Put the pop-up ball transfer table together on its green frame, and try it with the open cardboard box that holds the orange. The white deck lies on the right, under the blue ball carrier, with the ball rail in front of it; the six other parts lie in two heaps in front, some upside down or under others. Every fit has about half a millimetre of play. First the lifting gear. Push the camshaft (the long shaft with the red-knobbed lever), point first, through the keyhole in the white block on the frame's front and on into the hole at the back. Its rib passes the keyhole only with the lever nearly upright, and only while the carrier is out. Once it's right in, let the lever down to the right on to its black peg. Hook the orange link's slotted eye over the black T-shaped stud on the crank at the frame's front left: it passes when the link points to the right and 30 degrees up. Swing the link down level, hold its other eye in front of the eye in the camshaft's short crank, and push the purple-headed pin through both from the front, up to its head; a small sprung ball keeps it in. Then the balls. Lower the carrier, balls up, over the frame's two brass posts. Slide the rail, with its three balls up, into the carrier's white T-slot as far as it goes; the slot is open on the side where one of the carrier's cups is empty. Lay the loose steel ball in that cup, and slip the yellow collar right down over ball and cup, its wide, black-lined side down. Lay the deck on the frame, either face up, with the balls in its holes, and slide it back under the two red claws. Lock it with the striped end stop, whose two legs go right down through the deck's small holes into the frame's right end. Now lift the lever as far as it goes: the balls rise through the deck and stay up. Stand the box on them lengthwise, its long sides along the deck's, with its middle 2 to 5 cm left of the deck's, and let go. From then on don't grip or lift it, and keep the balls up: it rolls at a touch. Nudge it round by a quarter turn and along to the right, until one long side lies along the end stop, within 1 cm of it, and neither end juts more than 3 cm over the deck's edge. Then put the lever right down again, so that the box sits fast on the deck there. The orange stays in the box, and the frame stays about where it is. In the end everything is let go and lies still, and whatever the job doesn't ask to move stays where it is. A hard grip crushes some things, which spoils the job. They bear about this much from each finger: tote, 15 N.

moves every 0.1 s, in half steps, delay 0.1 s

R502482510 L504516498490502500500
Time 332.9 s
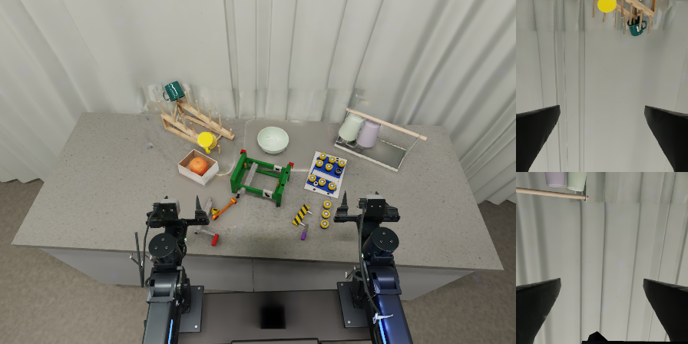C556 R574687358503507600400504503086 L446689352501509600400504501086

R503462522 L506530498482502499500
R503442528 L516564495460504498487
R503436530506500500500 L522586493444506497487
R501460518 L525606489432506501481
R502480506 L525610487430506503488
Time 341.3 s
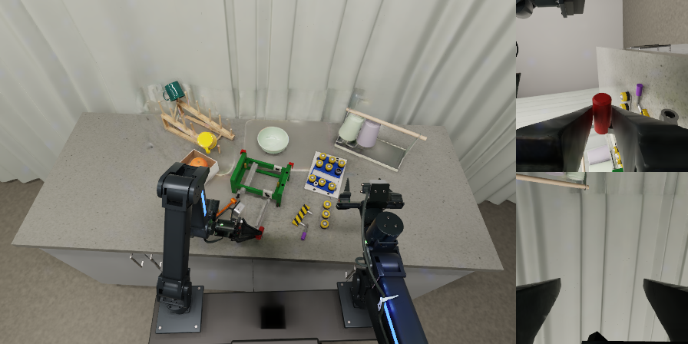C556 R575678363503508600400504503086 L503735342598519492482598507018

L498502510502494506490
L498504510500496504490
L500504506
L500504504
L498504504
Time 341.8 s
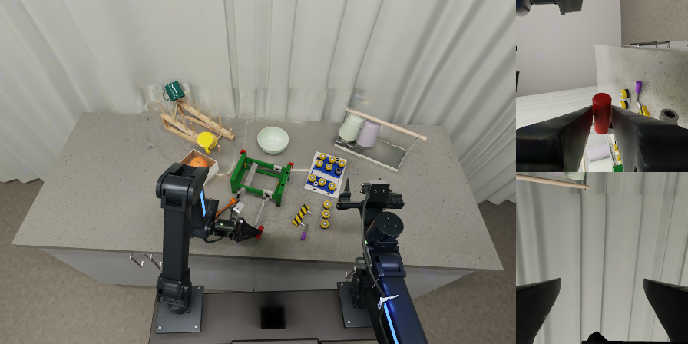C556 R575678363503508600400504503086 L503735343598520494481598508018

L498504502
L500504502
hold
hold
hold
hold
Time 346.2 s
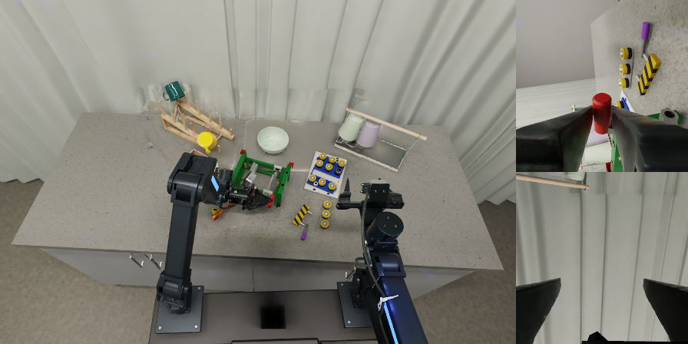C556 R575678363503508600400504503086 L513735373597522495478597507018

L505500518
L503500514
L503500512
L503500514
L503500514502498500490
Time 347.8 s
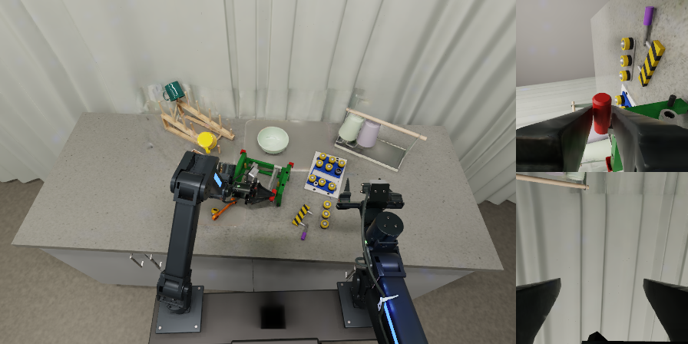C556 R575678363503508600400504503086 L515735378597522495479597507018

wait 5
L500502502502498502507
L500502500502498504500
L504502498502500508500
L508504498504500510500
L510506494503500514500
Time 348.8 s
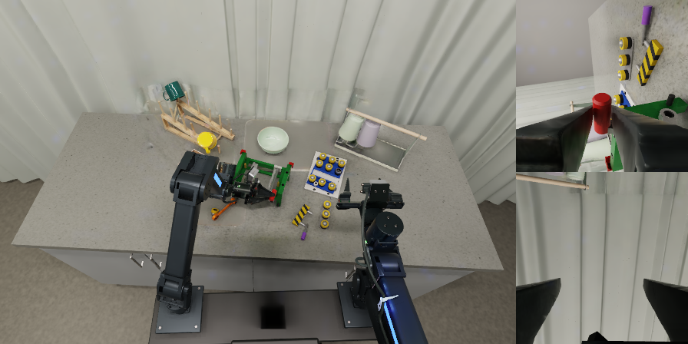C556 R575678363503508600400504503086 L515735378597525496476597508018

L512508495505500516500
L514510493507500522500
L516512493507500524500
L518514493509500528500
L518516491509500530500
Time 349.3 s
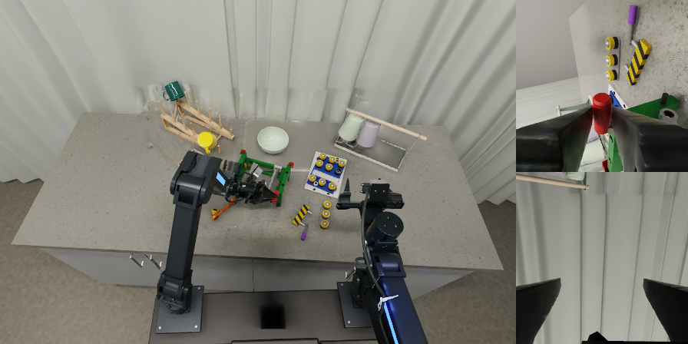C556 R575678363503508600400504503086 L518737378592538497463592512018

L518518491508500532500
L518520491509500530500
L516520491509500530500
L516522491509502530500
L516524491508502532500
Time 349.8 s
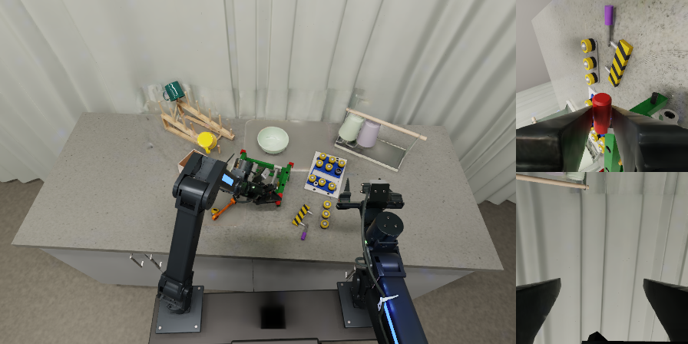C556 R575678363503508600400504503086 L521740377581558501443580519018

L514526491509500530500
L512528493509500530500
L512530493509500530500
L510534492509500530500
L508538492509500530500
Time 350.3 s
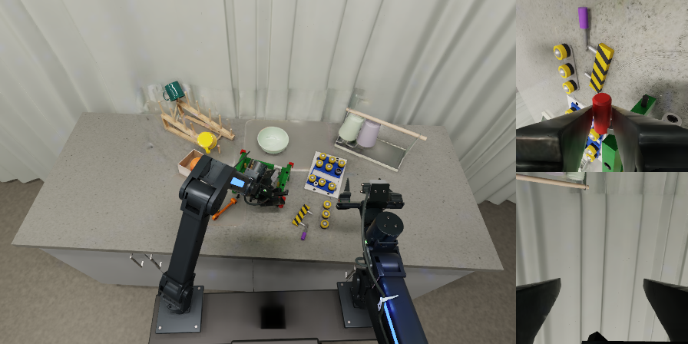C556 R575678363503508600400504503086 L524745376566575506426563524018

L506540492507500526500
L502538494505500522500
L500532494501500516500
L496528494500500510500
L496528494500500508500
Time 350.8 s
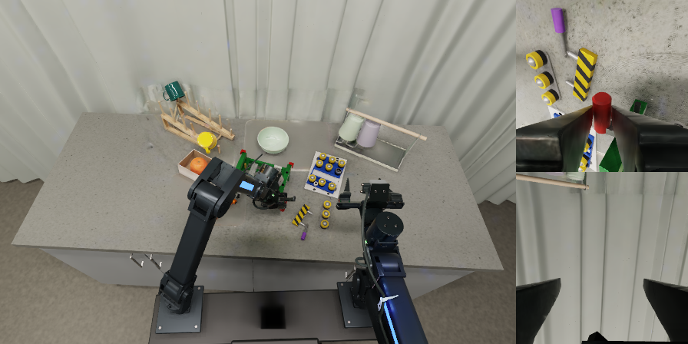C556 R575678363503508600400504503086 L525750376554583511418550528018

L494528494500500508500
L494528494500500508500
L492526494498500508500
L492526494498500508500
L492522494498500506500
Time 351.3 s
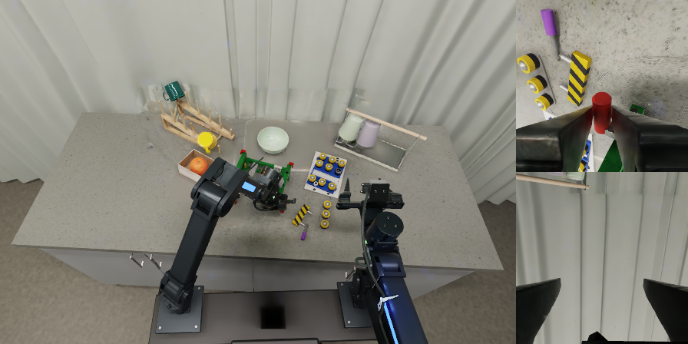C556 R575678363503508600400504503086 L525754376553584511417548528018

L492516494498500506500
L492514494498500506500
L492514494498500506500
L492514494498500506500
L492512494498500506500
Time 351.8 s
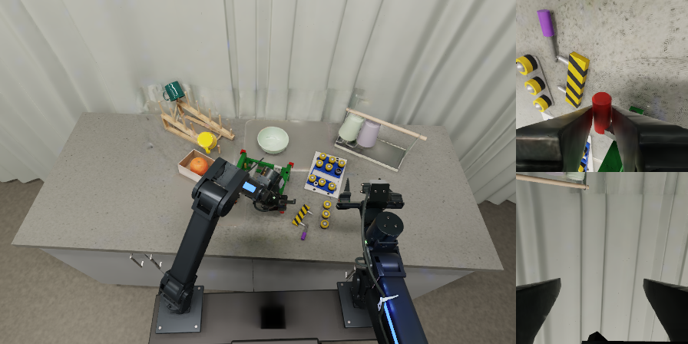C556 R575678363503508600400504503086 L525755376552584511417548529018

L492510494
L492508494
L494508494
L494508494
L494506494
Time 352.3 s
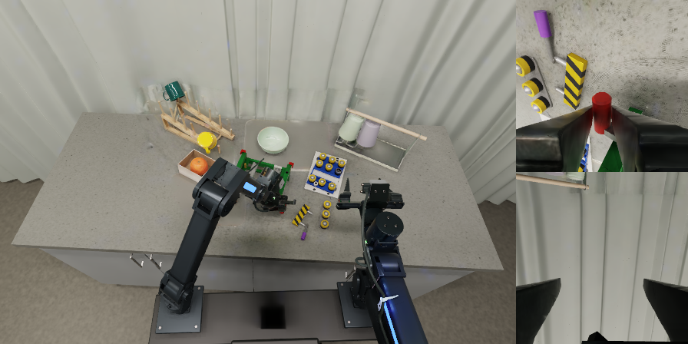C556 R575678363503508600400504503086 L525755376551585511416547529018

L494504494
L494504494
L496504496
L498502496
L500500496
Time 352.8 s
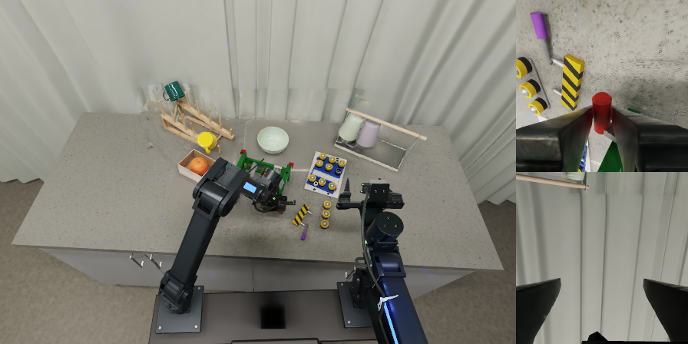C556 R575678363503508600400504503086 L525756376550586511416546529018

hold
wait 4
L500500498498498500514
L500500498498498500509
L506496502502500496505
L516490507504502492500
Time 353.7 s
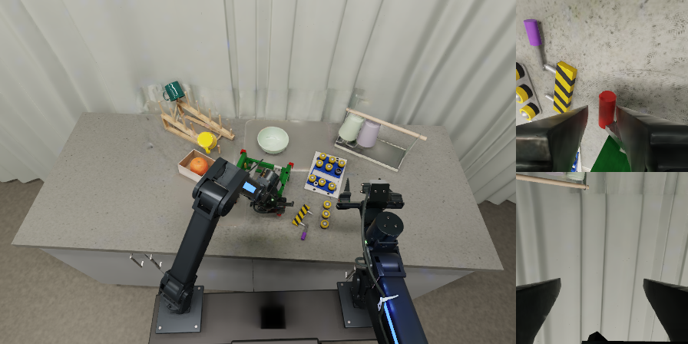C556 R575678363503508600400504503086 L522757374548587510414544526028

L514490505504502494500
L514490505504502494500
L508482504504502496500
L502476502
L488466495500498498500
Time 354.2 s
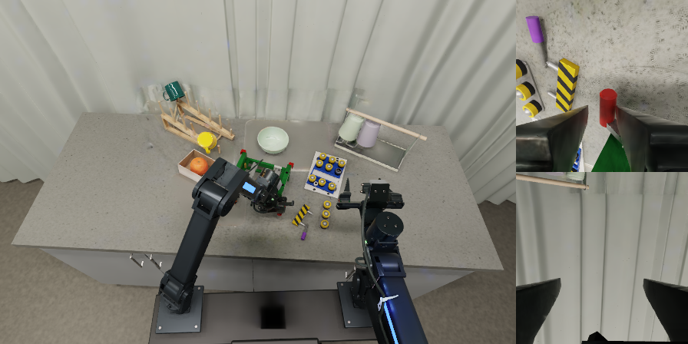C556 R575678363503508600400504503086 L523756375549586511415545527028

L470462491496494504500
L457472482484476509500
L449484476473460511500
L446500465467444514500
L442504463463436518500
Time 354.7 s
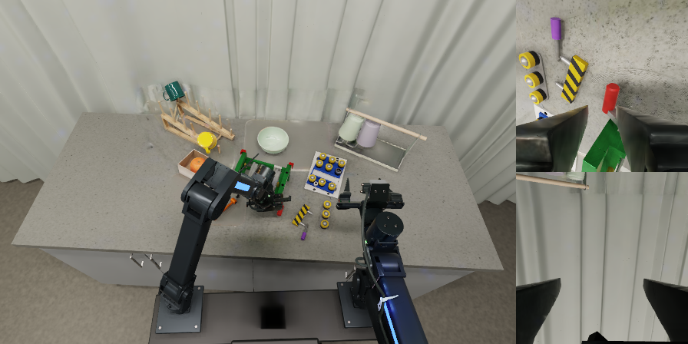C556 R575678363503508600400504503086 L518748371547588510412546510028

L444504467465430518495
L444504467465430518495
L443506479467428520500
L441506487469428521500
L436504499471426523500
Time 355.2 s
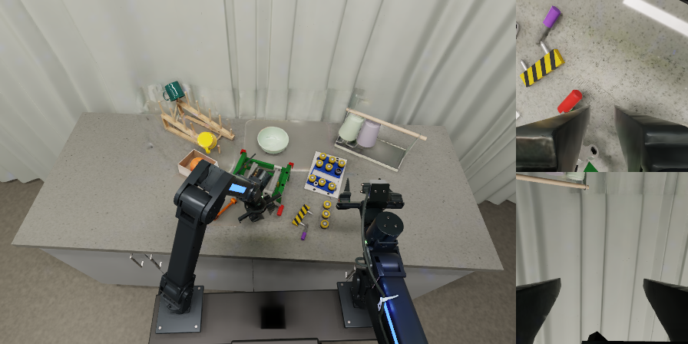C556 R575678363503508600400504503086 L508749365533594507417532454023

L436502503471426523500
L438502505473426523500
L436508499473426525500
L434508497475426527500
L432506497475426529500
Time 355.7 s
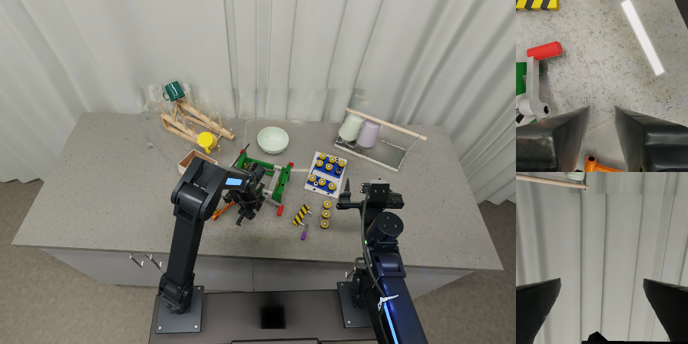C556 R575678363503508600400504503086 L498748367519598502452511413023

L432506499477426529500
L432506497478424531500
L432508499480424531500
L430508503480426533500
L429514515482426533500
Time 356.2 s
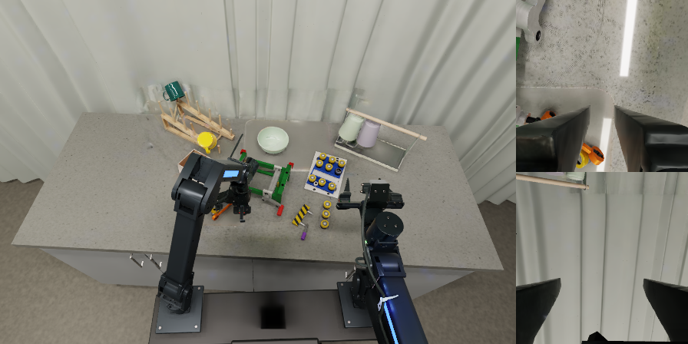C556 R575678363503508600400504503086 L487749371503600494507494400023

L429518523482426535500
L428522531484428537500
L428522531484428537500
L435524521486440533500
L441524509487450529500
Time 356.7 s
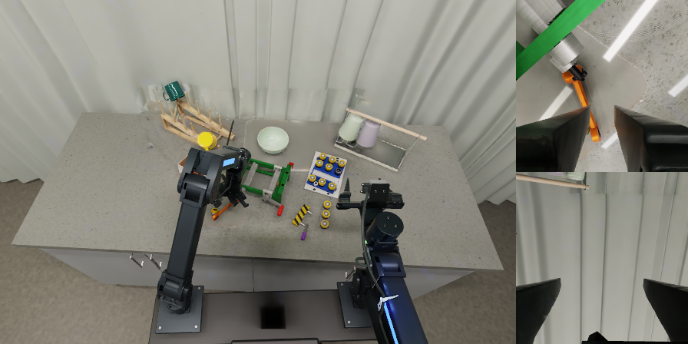C556 R575678363503508600400504503086 L475754382489598484559494420023

L456520494489468523500
L467516484489482515500
L477508481491494512500
L481502483492498510500
L483500483492500508500
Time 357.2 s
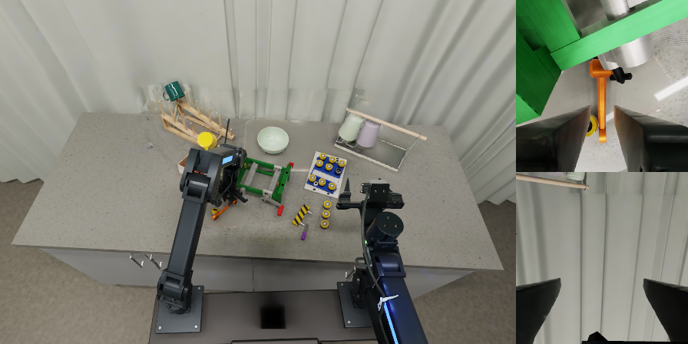C556 R575678363503508600400504503086 L471758384484597480574498432023

L485500481492500508500
L483500481492500508500
L483500481492500508500
L487500485494500506500
L492500492
